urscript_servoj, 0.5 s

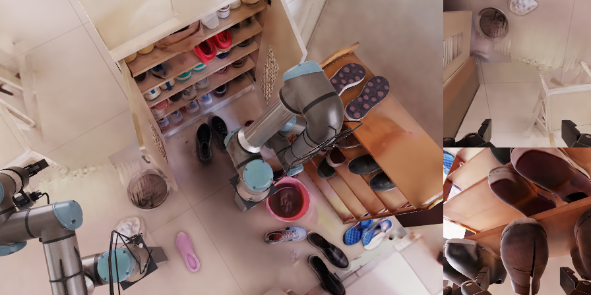R joints -7 -62 158 -243 -111 13, -17 -725 666, -46 -73 -51, 85 -53 0, 87. L joints 71 -125 111 -103 -82 -15, 379 356 986, 47 -1 -88, 2 100 0, 87. Camera -148 -45 1979, 25 -16 -95, -53 -85 0
servoj([-0.1277, -1.0787, 2.7638, -4.2438, -1.9419, 0.2322]) # right
rq_move(2) # right
servoj([1.2424, -2.1869, 1.9438, -1.7944, -1.4292, -0.2677]) # left
rq_move(2) # left

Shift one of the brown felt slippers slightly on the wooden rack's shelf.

servoj([0.0822, -1.1652, 2.7254, -3.9582, -2.1085, 0.4709]) # right
rq_move(0) # right
